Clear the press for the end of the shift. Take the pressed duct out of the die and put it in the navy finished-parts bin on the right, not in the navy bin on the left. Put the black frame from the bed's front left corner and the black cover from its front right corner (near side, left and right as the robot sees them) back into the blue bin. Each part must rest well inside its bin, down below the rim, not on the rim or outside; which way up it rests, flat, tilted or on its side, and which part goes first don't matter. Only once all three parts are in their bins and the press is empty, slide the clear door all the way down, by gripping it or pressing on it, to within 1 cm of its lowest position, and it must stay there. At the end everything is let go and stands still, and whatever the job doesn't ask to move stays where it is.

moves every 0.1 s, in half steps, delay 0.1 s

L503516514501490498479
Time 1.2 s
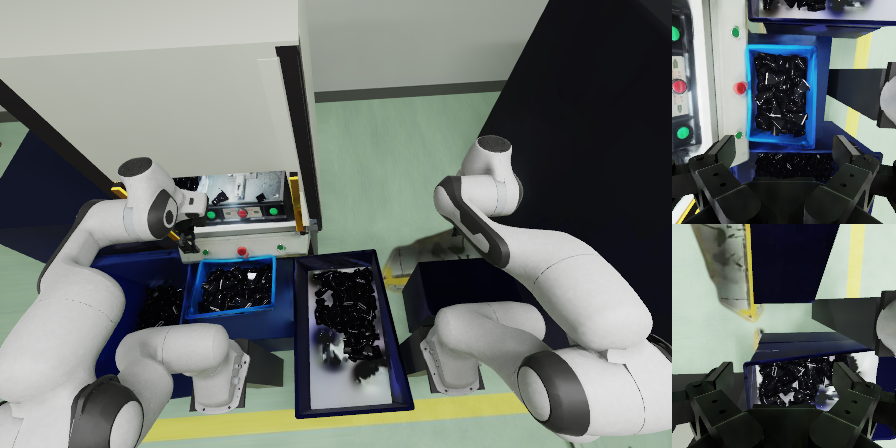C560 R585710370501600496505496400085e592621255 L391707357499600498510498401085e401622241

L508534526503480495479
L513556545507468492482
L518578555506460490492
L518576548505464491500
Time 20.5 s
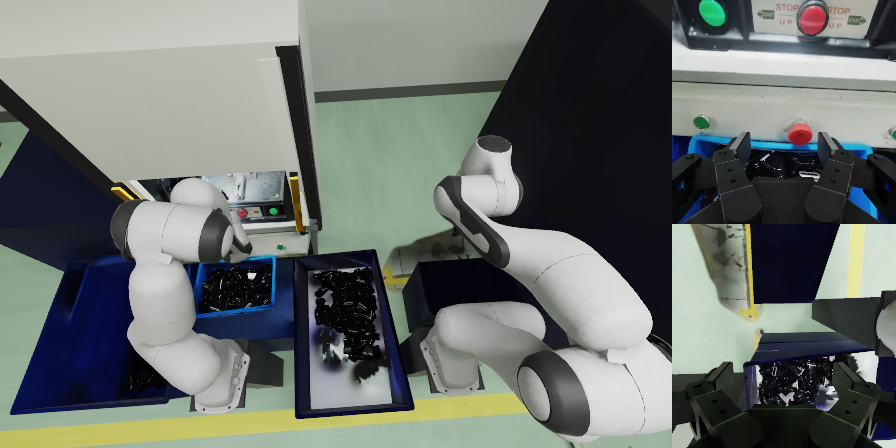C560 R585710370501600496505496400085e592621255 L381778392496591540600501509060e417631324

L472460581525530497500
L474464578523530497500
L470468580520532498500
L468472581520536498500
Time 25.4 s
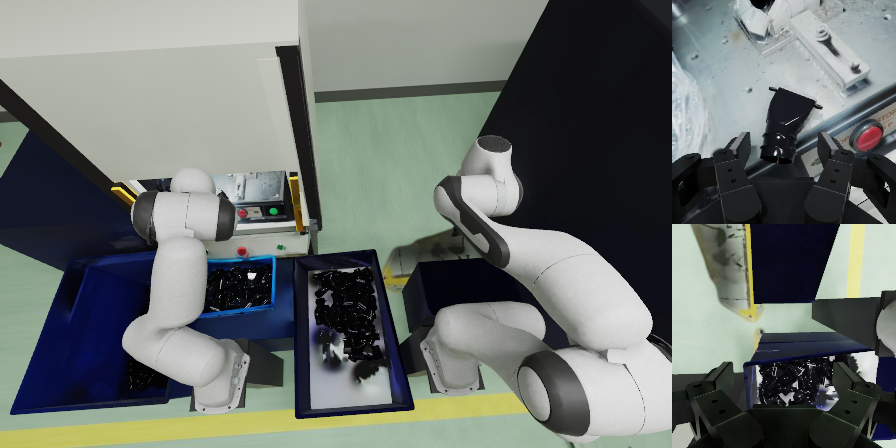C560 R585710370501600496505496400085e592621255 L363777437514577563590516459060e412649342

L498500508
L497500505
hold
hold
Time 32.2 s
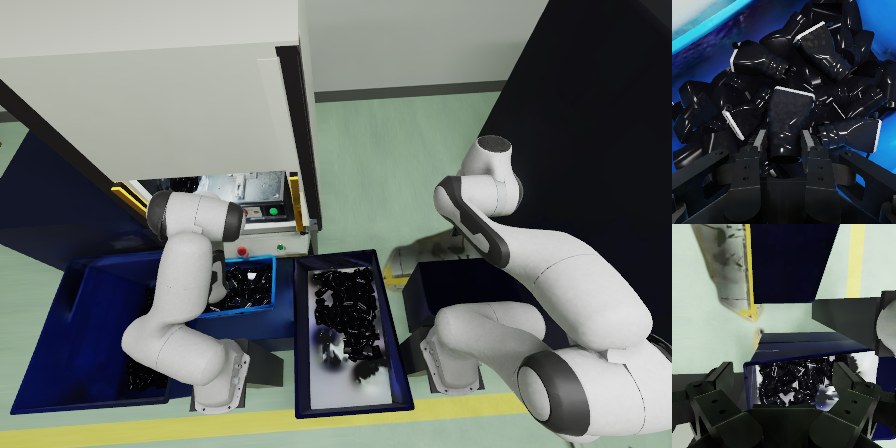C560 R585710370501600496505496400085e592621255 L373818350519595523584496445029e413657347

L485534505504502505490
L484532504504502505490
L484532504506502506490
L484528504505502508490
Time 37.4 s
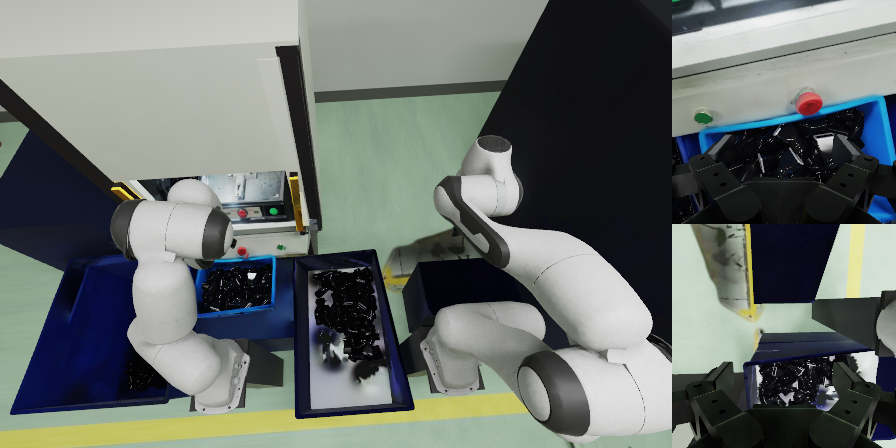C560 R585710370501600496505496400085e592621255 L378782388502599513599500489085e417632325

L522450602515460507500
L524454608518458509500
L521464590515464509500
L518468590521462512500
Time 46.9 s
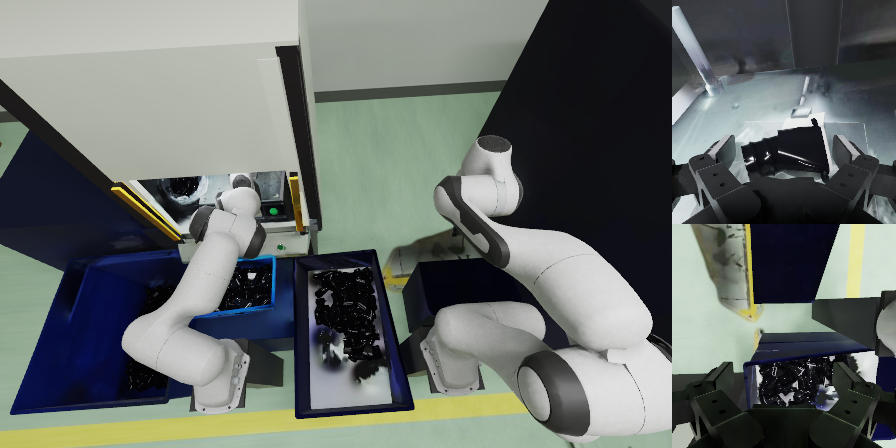C560 R585710370501600496505496400085e592621255 L381775493470553580596515526085e418694356

L501496498500500500460
L501496498500500500460
L503500499500500500460
L499502502500500500460
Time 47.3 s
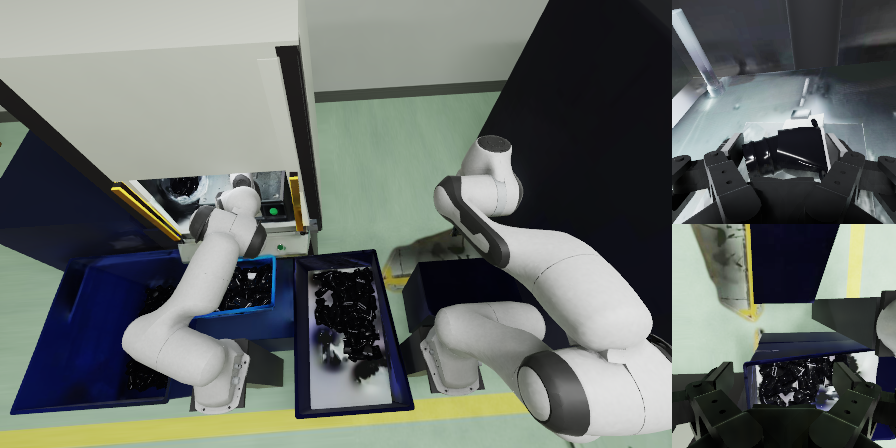C560 R585710370501600496505496400085e592621255 L382774493470553580595515526070e419694355

L499504502500500500460
L499502502500500500460
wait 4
L498482503
L500462504
L500442504
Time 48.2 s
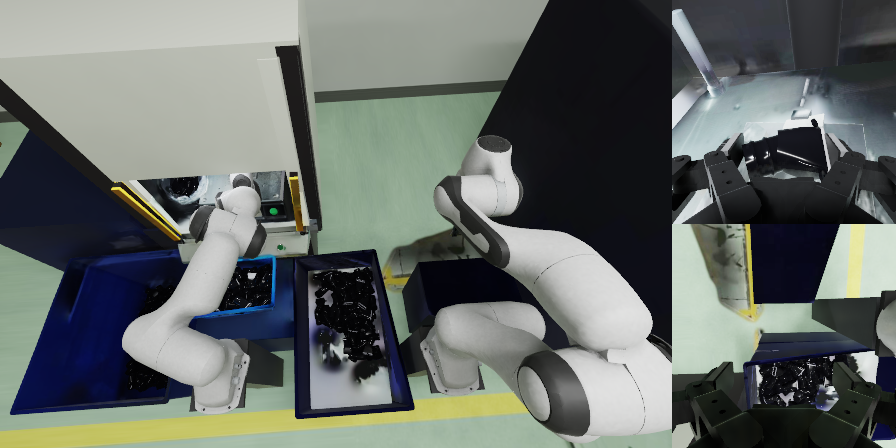C560 R585710370501600496505496400085e592621255 L381773493470552580595515526070e419693355

L502428504
L503444499
L504464493
L506484490495502504490
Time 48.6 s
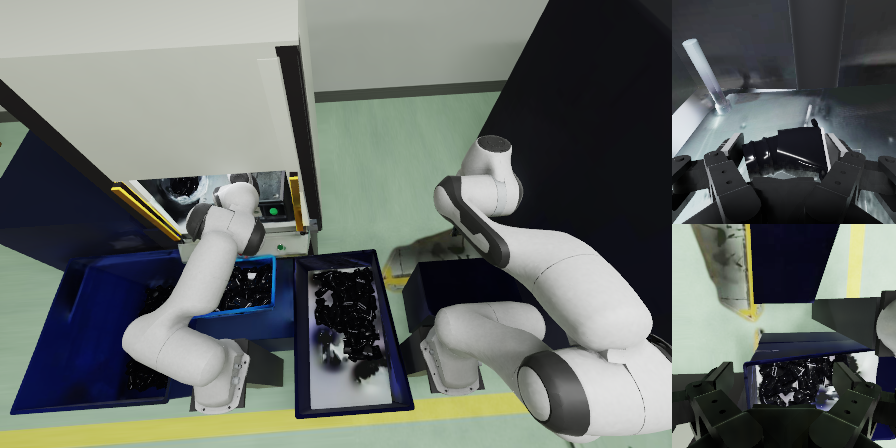C560 R585710370501600496505496400085e592621255 L381765495470551581595513527070e419689355

L507498488495504504490
L506500490495504504490
L505498491495504504490
L506494494
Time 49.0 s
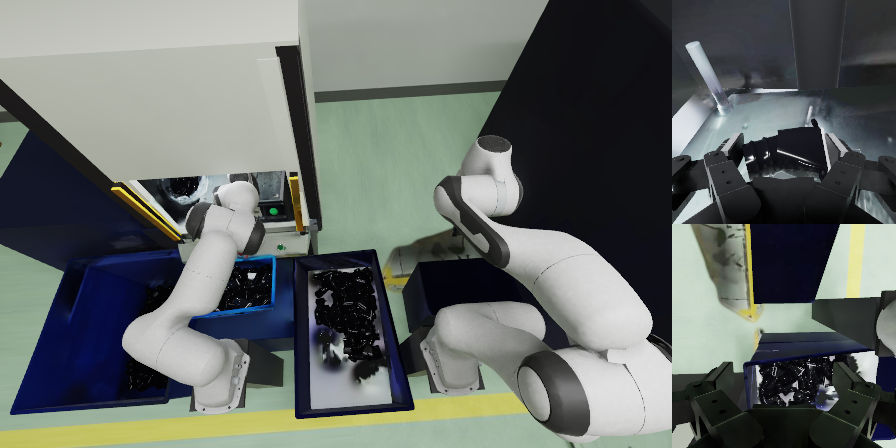C560 R585710370501600496505496400085e592621255 L381765494470552580595515527070e419687355

L507494497
L505496499
hold
hold
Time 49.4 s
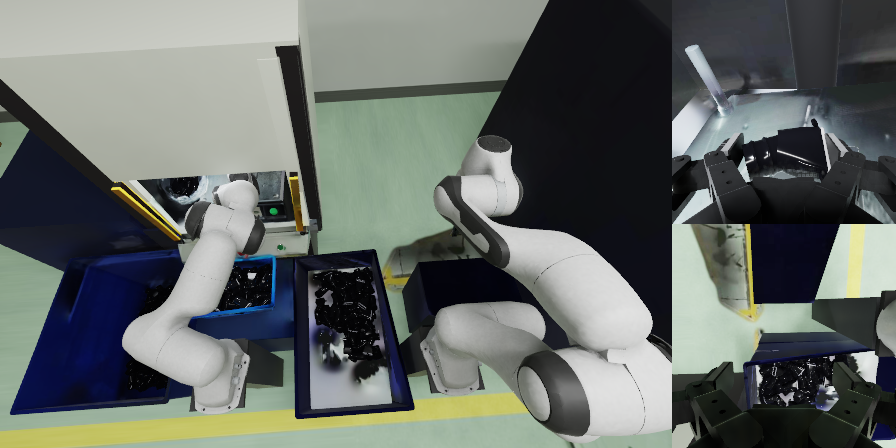C560 R585710370501600496505496400085e592621255 L382763493470552580595516525070e419686355

hold
hold
hold
hold
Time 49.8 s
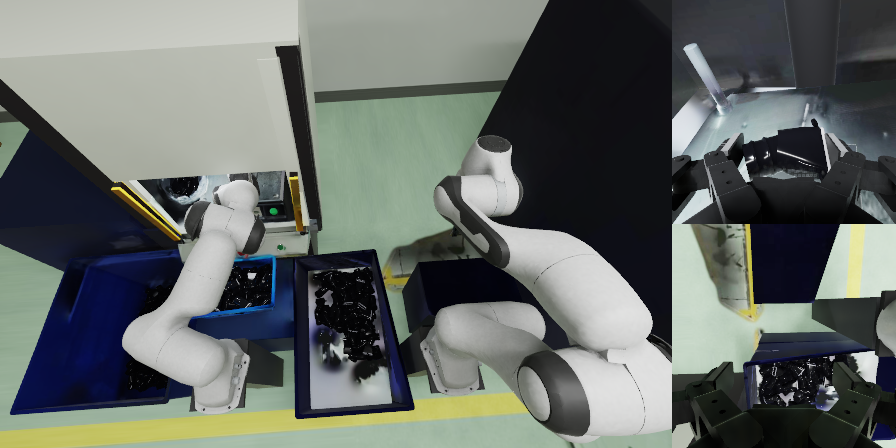C560 R585710370501600496505496400085e592621255 L382764493470553580595516525070e419685355

hold
hold
hold
hold
L502498504
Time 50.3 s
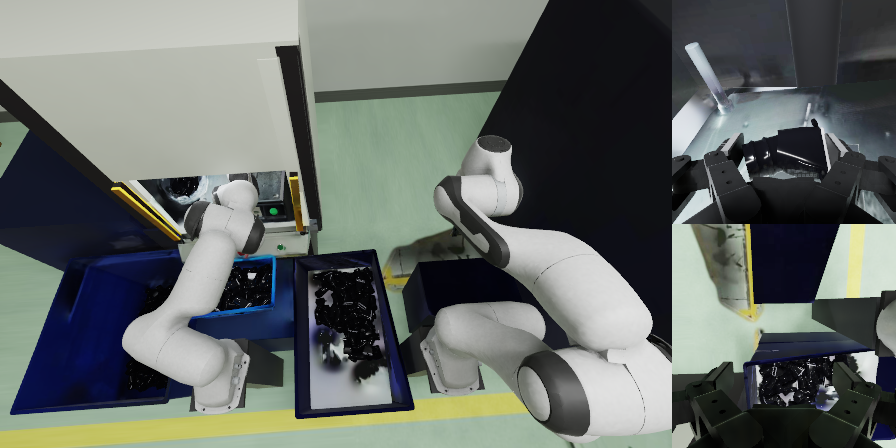C560 R585710370501600496505496400085e592621255 L381764493470553580595516525070e421685354

L502498504
L515502479503492495490
L527506451505484491490
L540508426504480489490
L546506404502478489490
L543500393501478491490
L524492409501480494490
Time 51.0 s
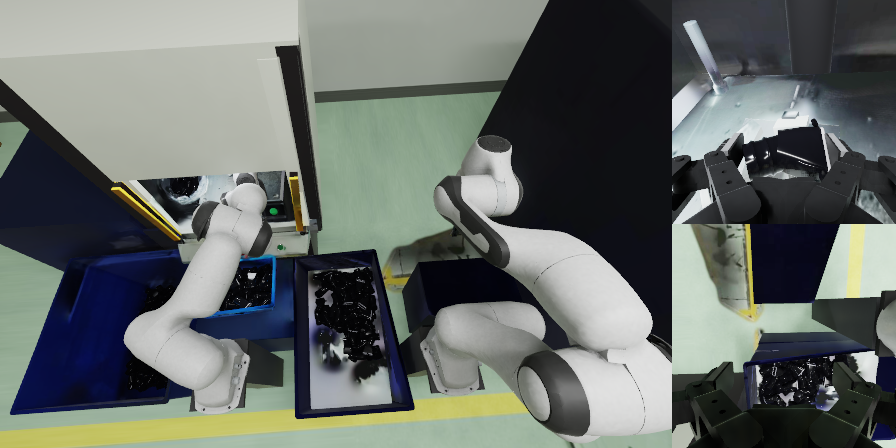C560 R585710370501600496505496400085e592621255 L390767484468555577594510532070e427682352

L516488407500484493490
L512488402497486493490
L515488394495488492490
L515486406495490492490
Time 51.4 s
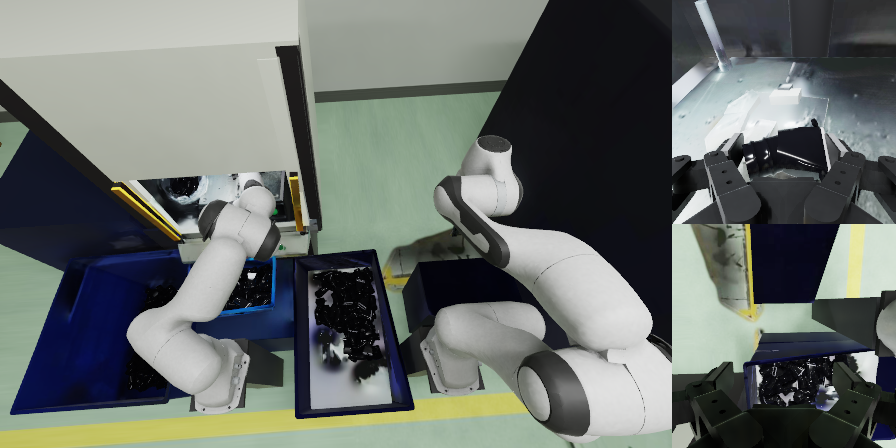C560 R585710370501600496505496400085e592621255 L394768474466557575593509535070e433676347

L521486403493492491490
L524486398491496492490
L527486390489498491490
L520486405490500494490
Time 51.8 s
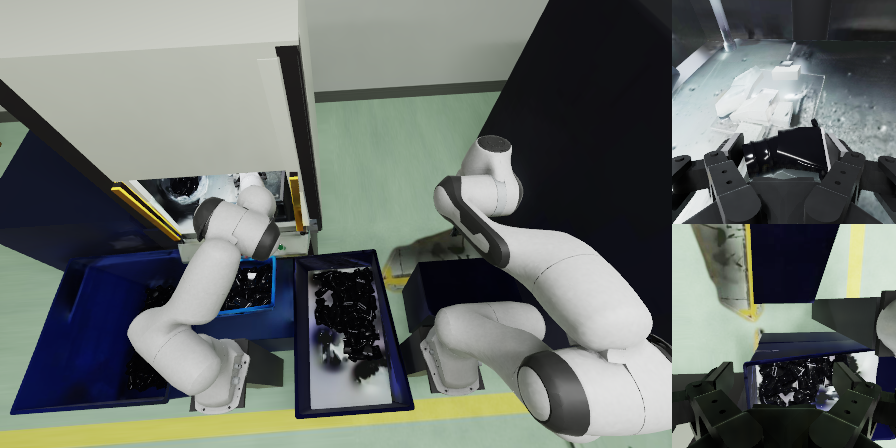C560 R585710370501600496505496400085e592621255 L399768462468562572593506536070e434666344

L521484403487502494490e498418457
L520484400485506493490e493416454
L523484392483508494490
L516488404485504493490
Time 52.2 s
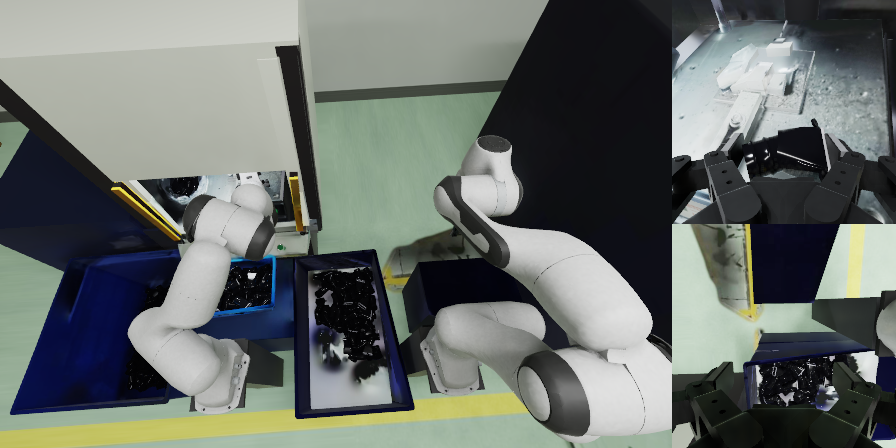C560 R585710370501600496505496400085e592621255 L404767451473567569595507530070e433656339

L516488400484506492490
L521488399482510491490
L526488392477512491490
L515488409482508491490
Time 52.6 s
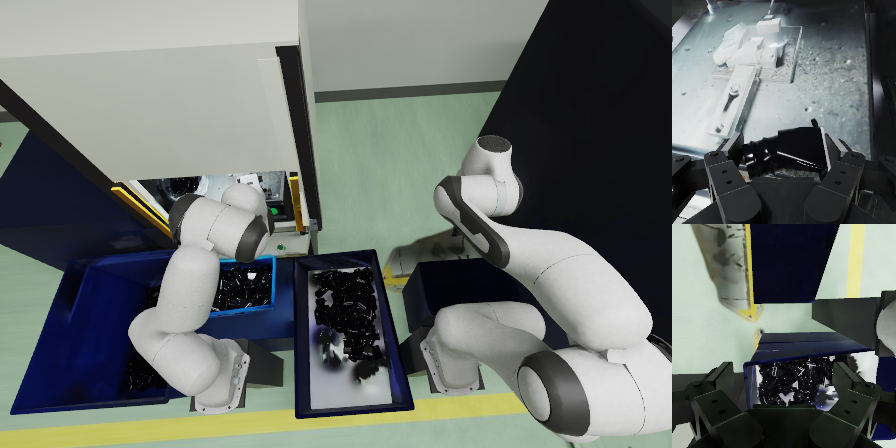C560 R585710370501600496505496400085e592621255 L409766439479573565597508523070e431647333

L515488406479510492490
L517492403478514494490
L521494396475518494490
L512494414479514497490
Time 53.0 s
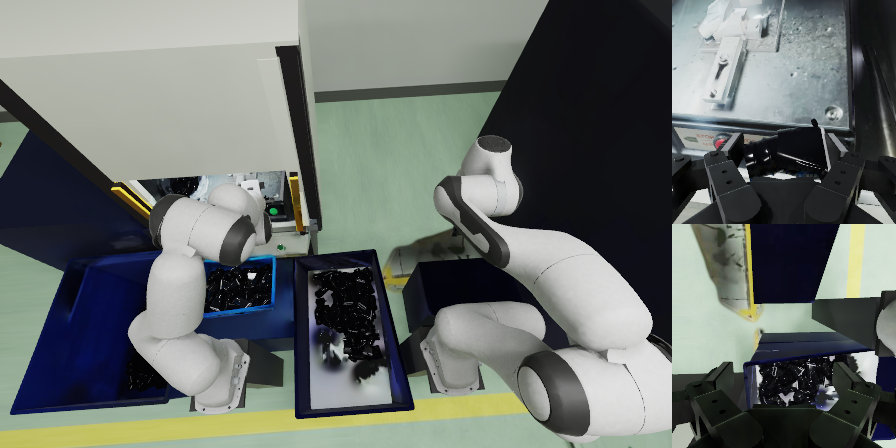C560 R585710370501600496505496400085e592621255 L415766427487580559599507514070e427638328

L514496415479514497490
L519500414477514496490
L527506404474516496490
L519504418479514497490
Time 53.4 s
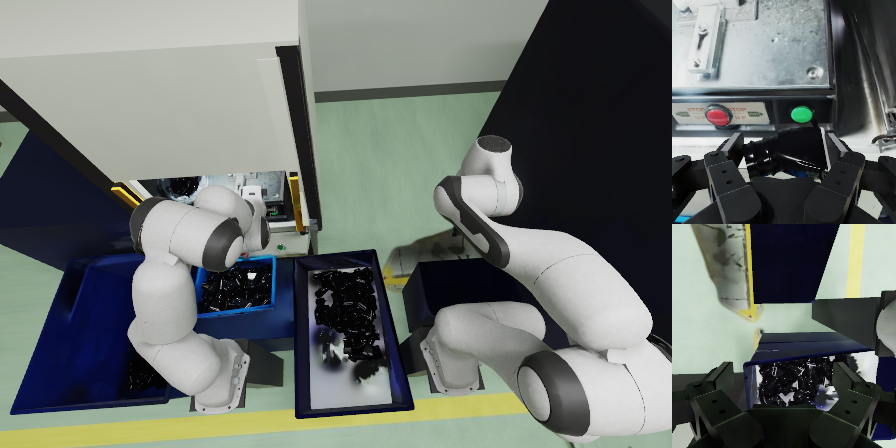C560 R585710370501600496505496400085e592621255 L420766416493586550600506504070e423632322

L522508420480514498490
L528514419479514499490
L534522413477514500490
L526518429481510500490
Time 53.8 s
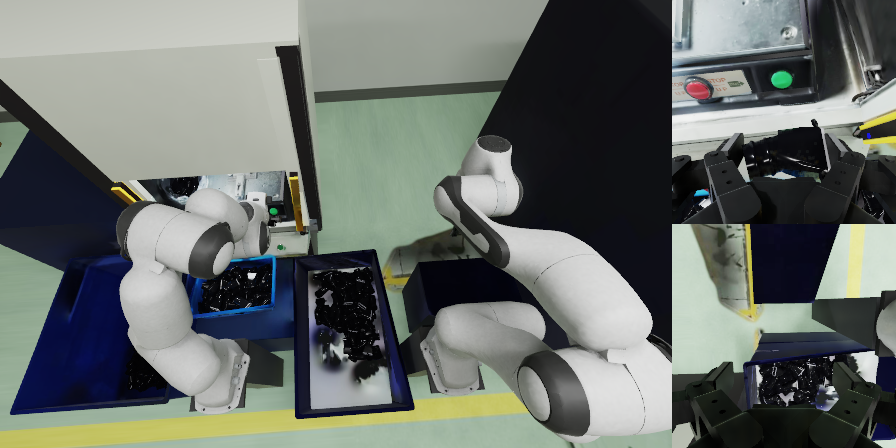C560 R585710370501600496505496400085e592621255 L425768406498590543600505495070e421628318

L530522431481510500490
L531528432481510500490
L536534428478512501490
L526528441483510501490
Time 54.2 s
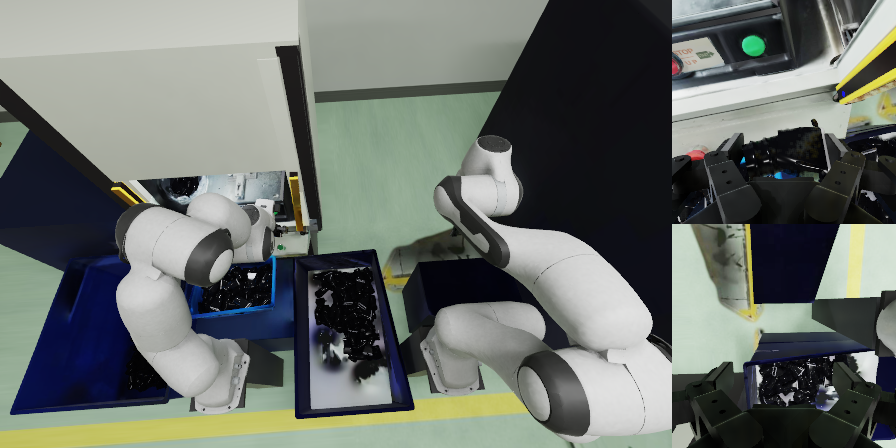C560 R585710370501600496505496400085e592621255 L432772396501594533599504487070e422627315

L530534443483508501490
L533540445482508503490
L541548440481510505490
L532544454484506504490
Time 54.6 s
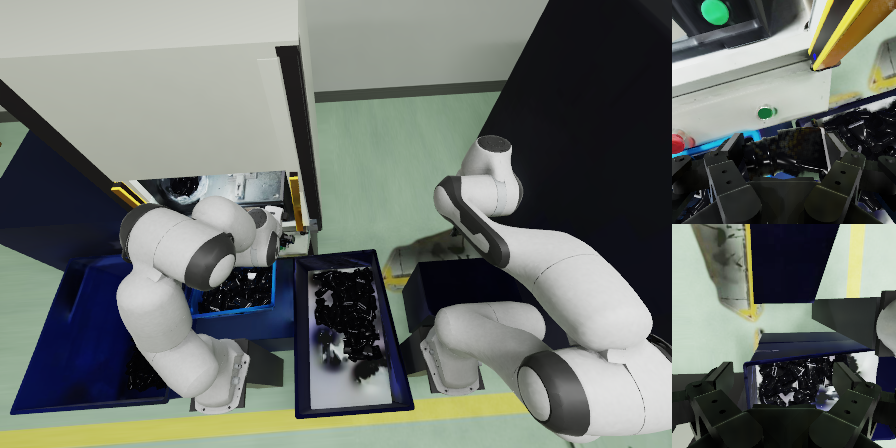C560 R585710370501600496505496400085e592621255 L439776388503597524598502479070e424627314

L534552460485506505490
L536560463484504507490
L543568463484504507490
L536562475487502506490
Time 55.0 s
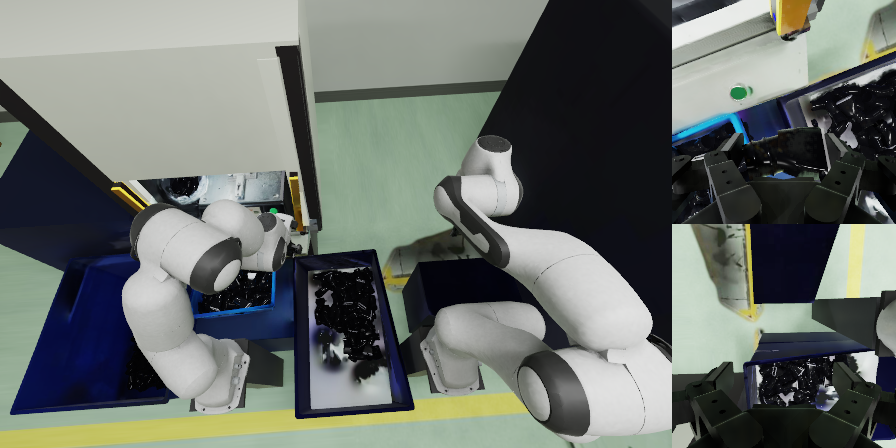C560 R585710370501600496505496400085e592621255 L448783378503599515596502471070e428629314

L539568477487500506490
L541572478486500508490
L548578478483500509490
L540568484489498507490
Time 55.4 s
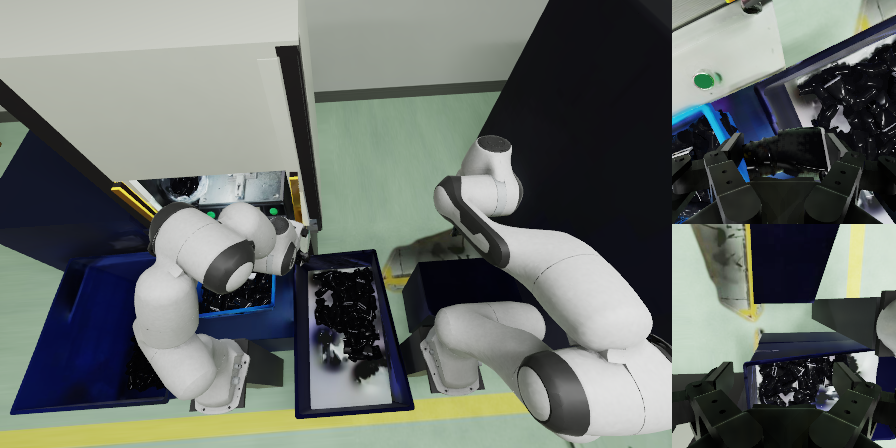C560 R585710370501600496505496400085e592621255 L455790372502600507594501465070e434634316

L542572485489498507490
L543576484488500509490
L547582479485500510490
L539572486488498509490
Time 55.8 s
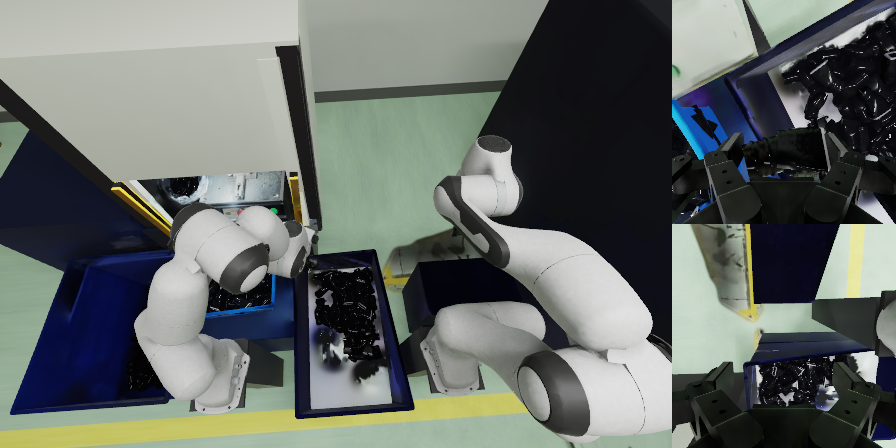C560 R585710370501600496505496400085e592621255 L463798368499600500592500460070e440639318

L542574485490498508490
L543578484489500510490
L547582479488500509490
L539572486490498508490
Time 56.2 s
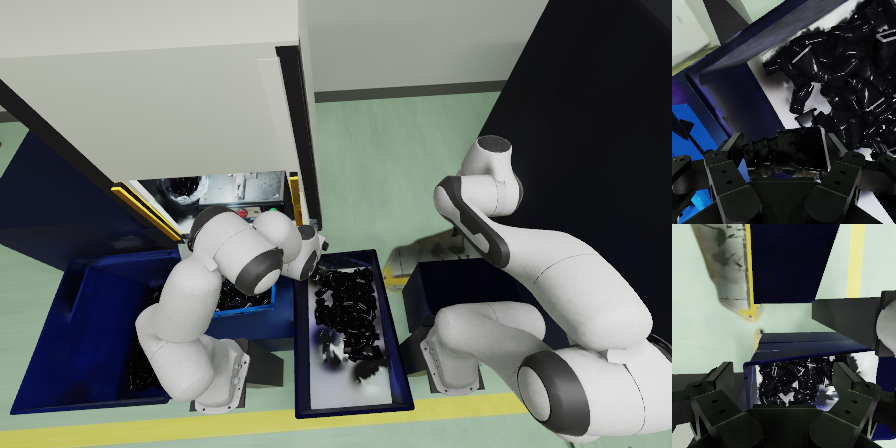C560 R585710370501600496505496400085e592621255 L470805363497600494590500457070e446645320

L538578488490498508490
L535586488489500510490
L539594486489500510490
L527580493492498509490
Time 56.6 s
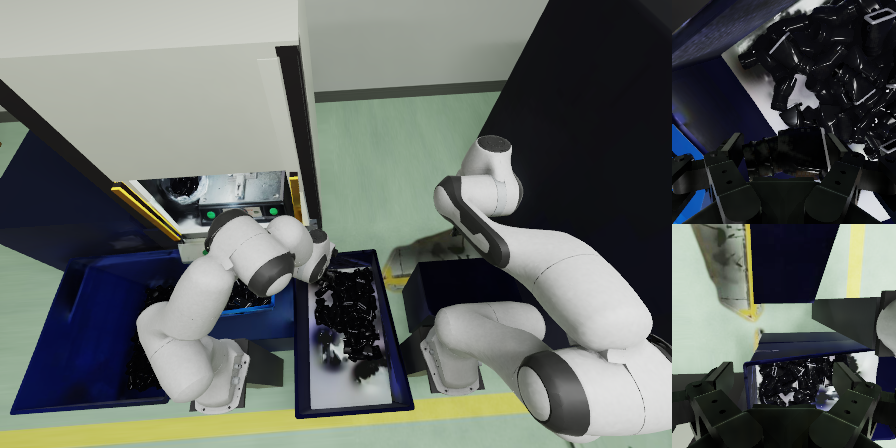C560 R585710370501600496505496400085e592621255 L478815358495599486588498453070e452653322

L523588497495496509490
L517596499496496507490
L514604499496496507490
L507614504498494508490
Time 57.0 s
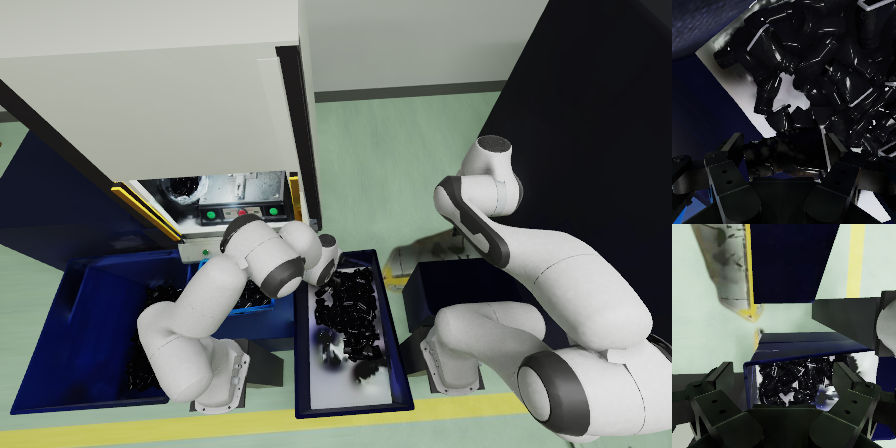C560 R585710370501600496505496400085e592621255 L482825356493598483587498451070e456663324

L499614509500494507490
L494606513501492505490
L493594515501492505490
L494568517502492504490
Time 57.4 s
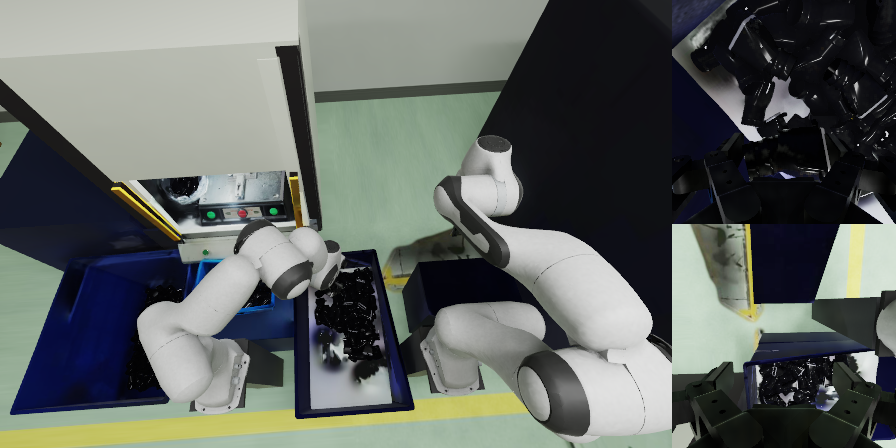C560 R585710370501600496505496400085e592621255 L483837354491598481586498450070e459673326

L494558517505492503490
L492550516505492503490
L491548515505490503490
L491548515505490503490
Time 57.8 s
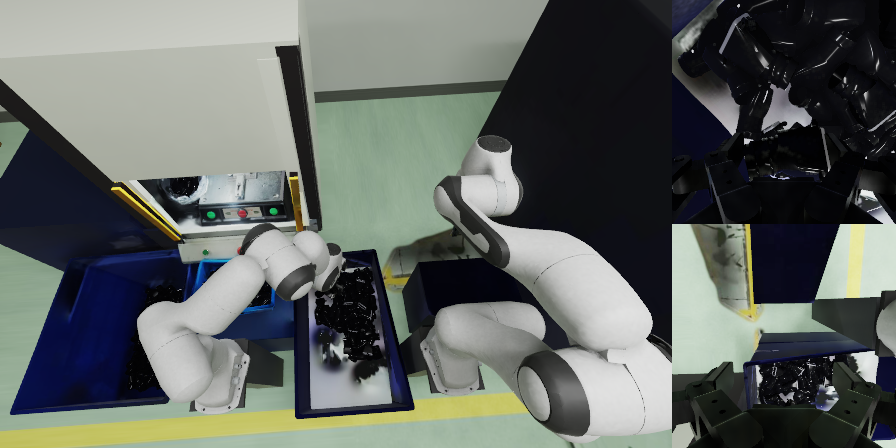C560 R585710370501600496505496400085e592621255 L484842355491598481586498450070e460679327

L488546516505492503490
L488546516505492503490
L488544516505492503490
L489542514504492500490
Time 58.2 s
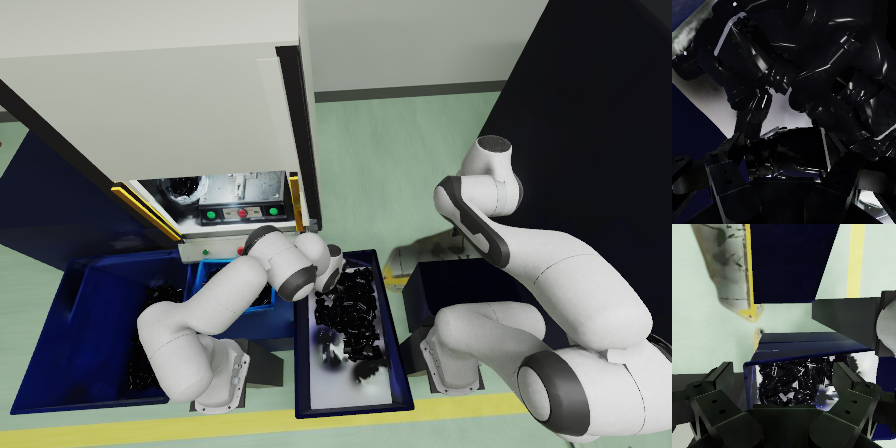C560 R585710370501600496505496400085e592621255 L484846355491598481587498450070e461682327

L489536514504492500490
L486530515506492501490
L486526515505492503490
L486524515505492503490
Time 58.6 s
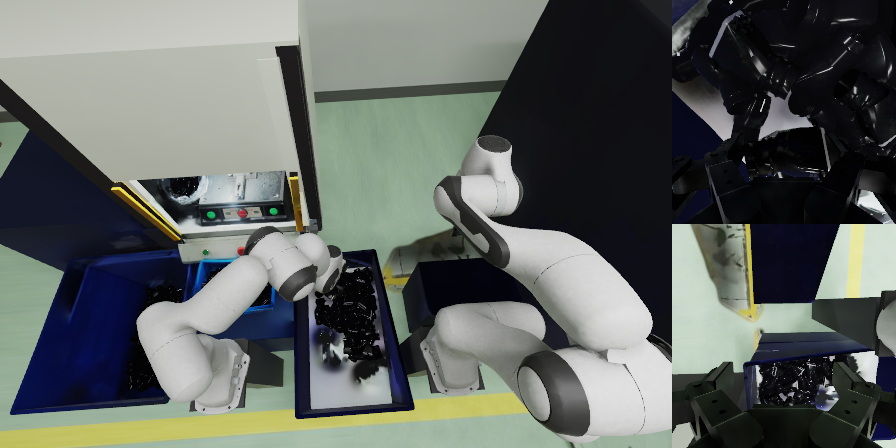C560 R585710370501600496505496400085e592621255 L484848355491598480587498450070e460684328

L486522515505494503490
L486522515505492503490
L487520513505494503490
L488514512503496502490
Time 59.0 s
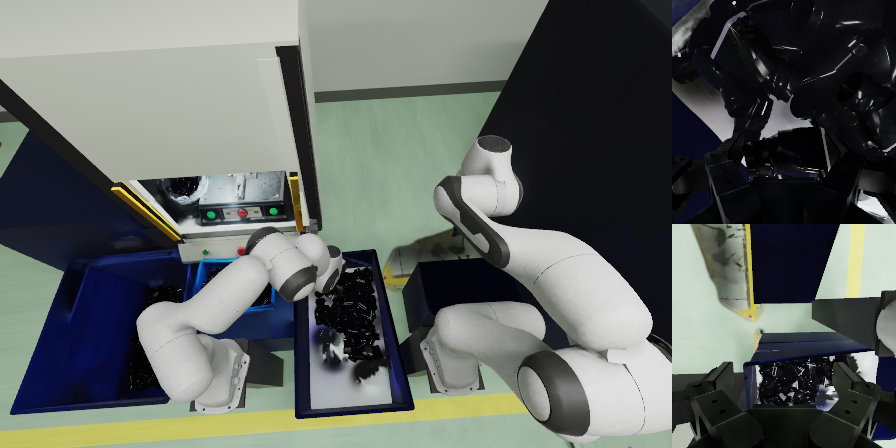C560 R585710370501600496505496400085e592621255 L483849356491598481588499452070e460686328

L493508508
L497502505
L501496503
L502494501
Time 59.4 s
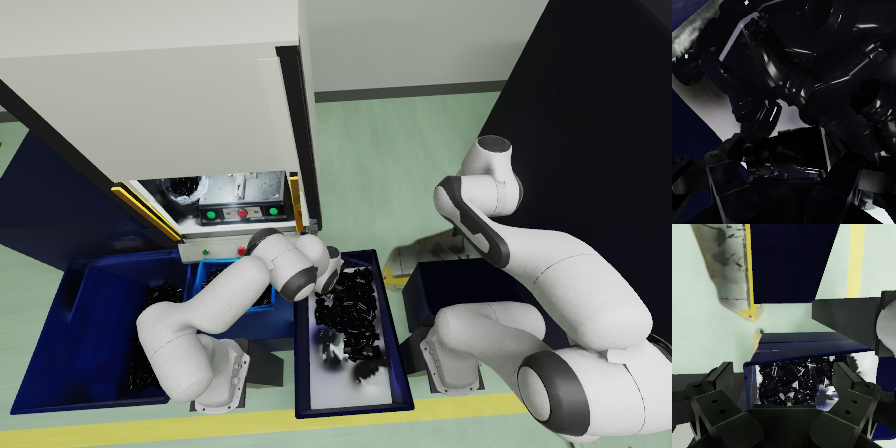C560 R585710370501600496505496400085e592621255 L482851357491598482588500453070e460687329

L501496498
L499496497
L499496497
L499496497
L499496497
L499496497
L499496497
L499492497500500500516
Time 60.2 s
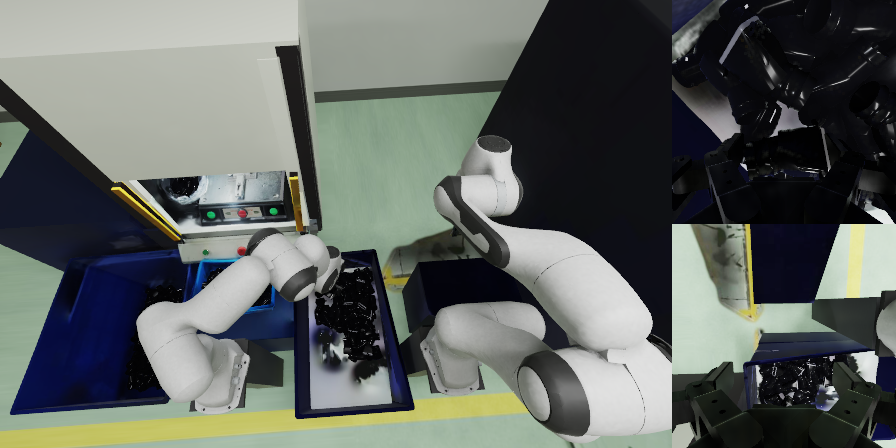C560 R585710370501600496505496400085e592621255 L482851357491598482588500453070e460687329

L499488497500500500516
L499448497500500500516
L498410496500500500510
L496374495
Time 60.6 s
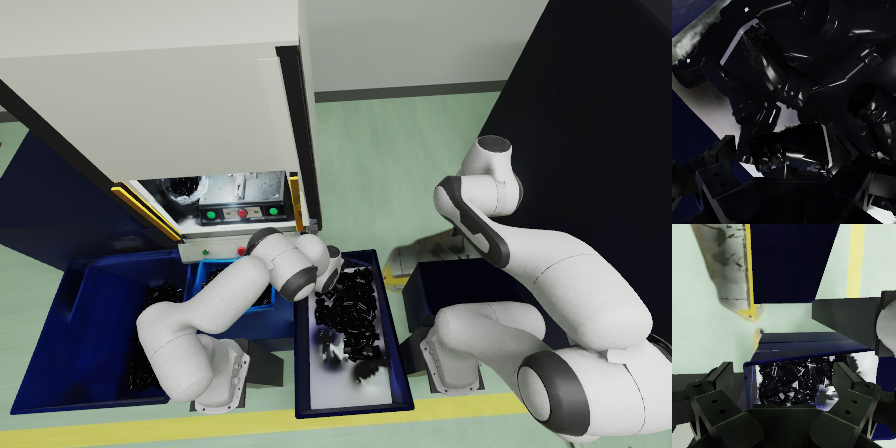C560 R585710370501600496505496400085e592621255 L483848358491598483588499453085e460683328

L490352494
L476340493499506502500
L464338490500510500500
L445340495503520499500
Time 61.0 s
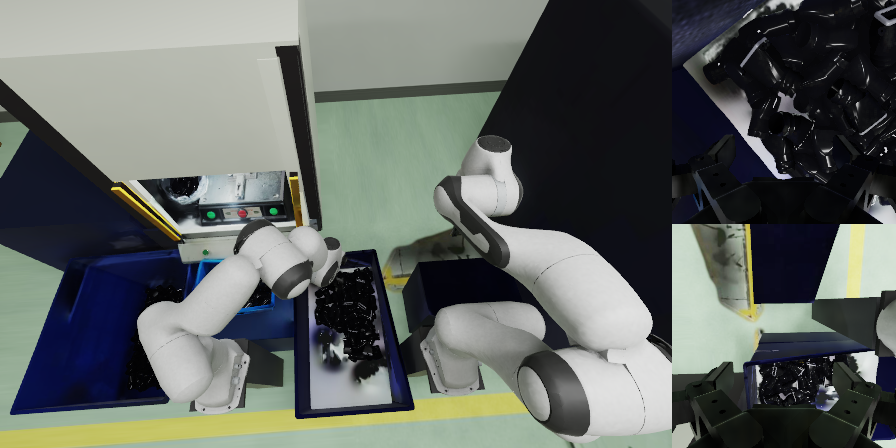C560 R585710370501600496505496400085e592621255 L484828360492599485588500452085e457667325

L428342499505528496500
L414344504506536494500
L403346509508542491500
L397350515513542487500
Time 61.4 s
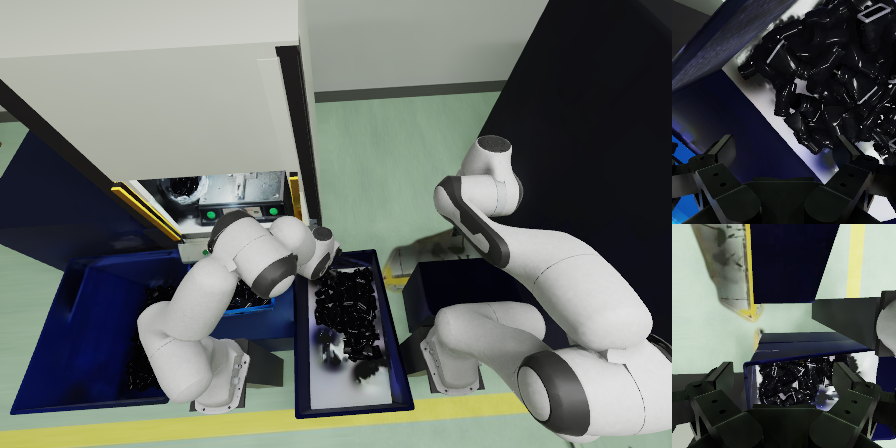C560 R585710370501600496505496400085e592621255 L475807363493599490580500440085e448648320

L395352519515540483500
L393356519519532481500
L392358521521526480500
L391362523525518478500
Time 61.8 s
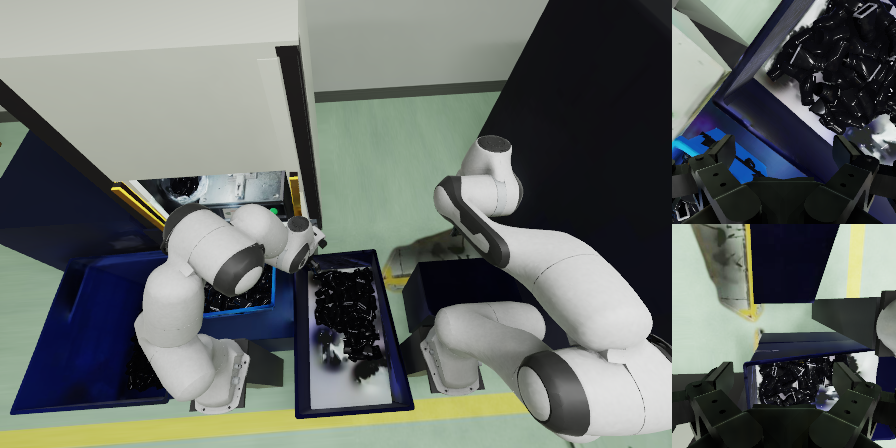C560 R585710370501600496505496400085e592621255 L462790369499600499570500429085e435634315

L391364523529512475500
L392368524532506470500
L390370525533500468500
L386374527537494469500
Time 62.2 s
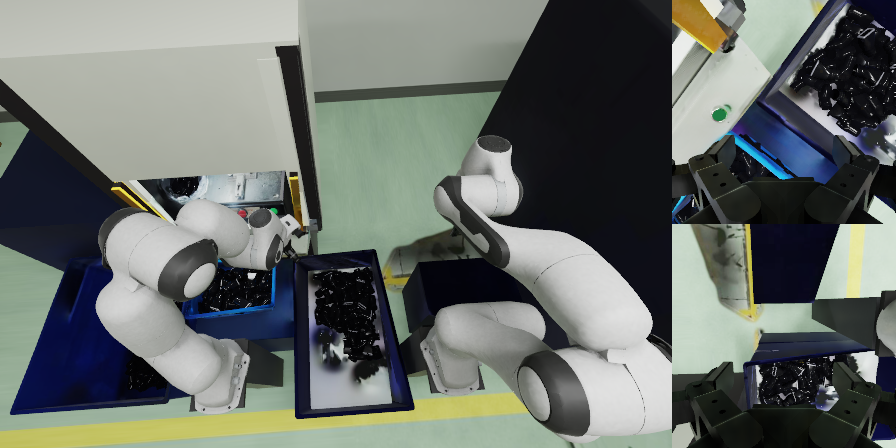C560 R585710370501600496505496400085e592621255 L446770375514598514568500427085e416621306

L382374534540490468500e436456382
L381374538544486466500e442464379
L384370542548484463500e444470373
L390368543550482463500e446476372
